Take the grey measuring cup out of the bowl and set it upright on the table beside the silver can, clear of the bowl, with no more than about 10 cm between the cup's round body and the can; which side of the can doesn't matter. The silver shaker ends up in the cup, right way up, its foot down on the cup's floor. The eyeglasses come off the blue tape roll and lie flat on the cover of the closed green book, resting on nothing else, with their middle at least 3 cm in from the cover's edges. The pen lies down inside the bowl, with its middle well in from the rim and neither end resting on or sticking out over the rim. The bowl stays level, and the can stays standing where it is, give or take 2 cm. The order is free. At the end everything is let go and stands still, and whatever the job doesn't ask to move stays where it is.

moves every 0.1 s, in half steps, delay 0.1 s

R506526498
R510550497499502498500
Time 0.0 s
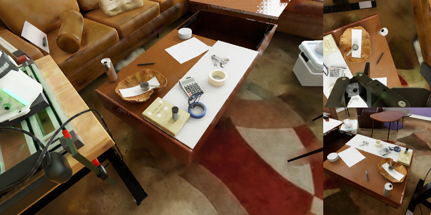C552 R426508435483598510449482584087e364423335

R519578496
R524596495498504497500
R527604493
R523576494
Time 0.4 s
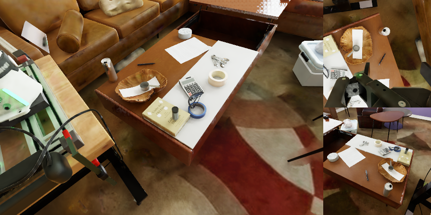C552 R428518434483598509451483585087e366422337

R523574494499502496500
R524576492501502494500
R526586491500504493500
R521570492498502494500
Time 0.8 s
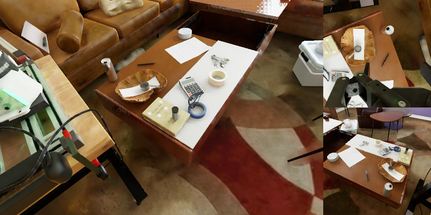C552 R431530434484598509453484587087e370422341

R523576491498502494500
R524580492498502494500
R529590492497502492500
R523572491498500494500
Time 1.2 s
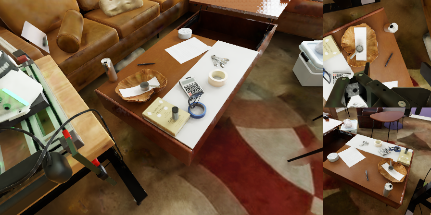C552 R433541433485598509455485588087e374422345

R524576492498502494500
R527580493498502494500
R529590492497502492500
R521572492497502492500
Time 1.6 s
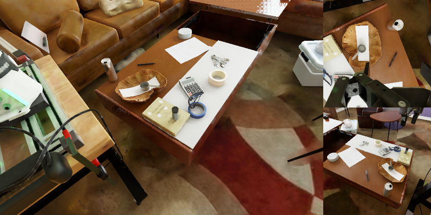C552 R436552432487599508457487589087e380423351

R523578494497502492500
R523580494497504492500
R527590493497506492500
R523572494496504495500
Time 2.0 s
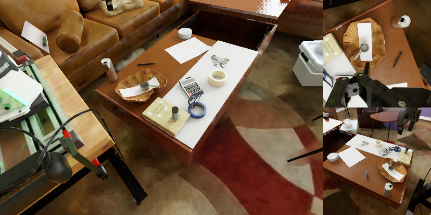C552 R439565431489599507457489590087e387425358

R523576494496506495500
R524580495496506495500
R528588497497508492500
R523572498496508495500
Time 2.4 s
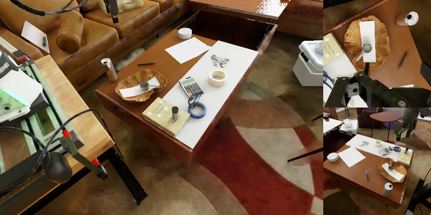C552 R440575430490599506459490591087e393428364

R526578498496508495495
R530580500496508495495
R537588500497508492495
R531572502498506494500
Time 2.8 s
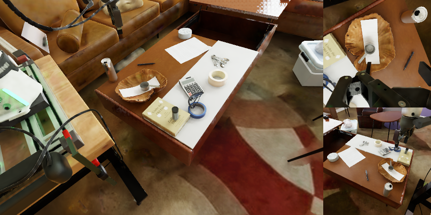C552 R442586429492600505462492592083e400433370

R530578500496508495500
R530582503496508495500
R532592504497508492500
R528574504497506492500
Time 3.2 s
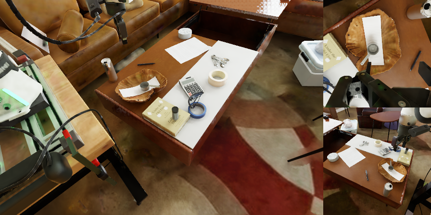C552 R445597428493600504465493593083e407439377

R528580504495506494500
R530584503496506495500
R532592504497508492500
R530576503498506494500
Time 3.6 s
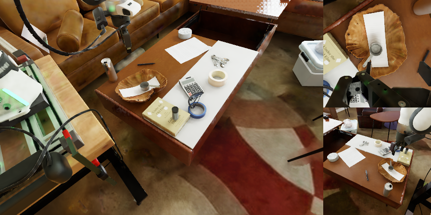C552 R448610428495600503467496594083e414448384

R530582503498506494500
R530584503498506494500
R534592503497506492500
R530576503498506494500
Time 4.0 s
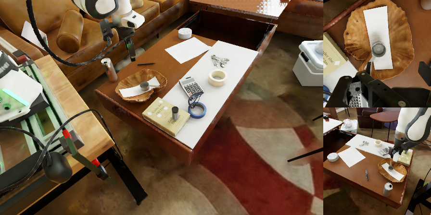C552 R450620427496600502469497595083e418456389

R530580503498506494500
R531586505498506494500
R532588504498506494500
R530576503498506494500
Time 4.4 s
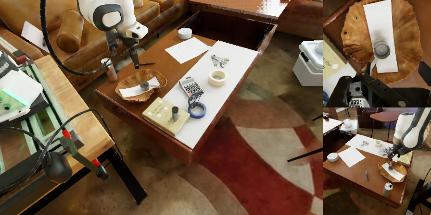C552 R452631426497600501471498596083e422466393

R528570502498504494500
R527560503498504494500
R525550504498504494500
R522544504500504493500
